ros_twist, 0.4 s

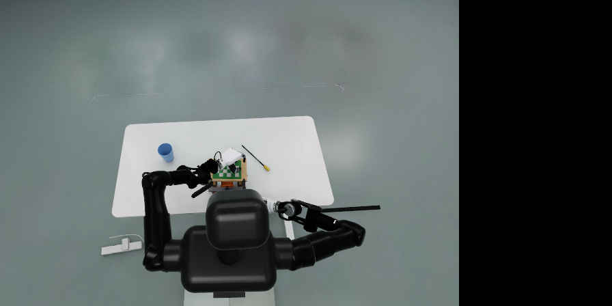R 284 -79 123, 50 86 12, 22 1 -98, 18, tips -45 124 183, -48 165 202, -49 123 148, -68 130 138, -88 137 128. L 447 -72 160, -15 -66 -73, 83 -48 26, 31, tips 36 110 189, 39 178 200, 43 125 148, 65 130 140, 85 134 133. Camera -90 -7 1309, 47 0 -88, -1 -100 0

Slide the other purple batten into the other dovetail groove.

right_twist: {linear: {x: 0.018, y: 0.000, z: 0.000}, angular: {x: 0.00, y: 0.00, z: 0.00}}
right_gripper: {position: 0.000}
right_thumb: {thumb_x: 0.000, thumb_y: 0.000, thumb_z: 0.000}
right_index: {index_x: 0.000, index_y: 0.000, index_z: 0.000}
right_middle: {middle_x: 0.000, middle_y: 0.000, middle_z: 0.000}
right_ring: {ring_x: 0.000, ring_y: 0.000, ring_z: 0.000}
right_little: {little_x: 0.000, little_y: 0.000, little_z: 0.000}
left_twist: {linear: {x: 0.000, y: 0.000, z: 0.000}, angular: {x: 0.00, y: 0.00, z: 0.00}}
left_gripper: {position: 0.029}
left_thumb: {thumb_x: 0.000, thumb_y: 0.000, thumb_z: 0.000}
left_index: {index_x: 0.000, index_y: 0.000, index_z: 0.000}
left_middle: {middle_x: 0.000, middle_y: 0.000, middle_z: 0.000}
left_ring: {ring_x: 0.000, ring_y: 0.000, ring_z: 0.000}
left_little: {little_x: 0.000, little_y: 0.000, little_z: 0.000}
